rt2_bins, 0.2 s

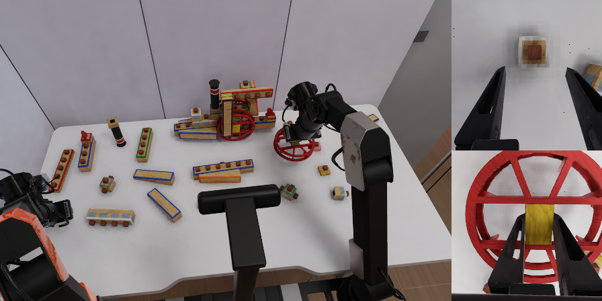R 436 -244 77, 35 4 -93, 7 -100 -2, 24. L 268 452 56, 49 10 -87, 20 -98 0, 55. Camera -175 45 830, 62 -7 -78, -11 -99 0

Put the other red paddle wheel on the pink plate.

0 140 101 130 127 127 104 255 128 128 128 128 128 128 113
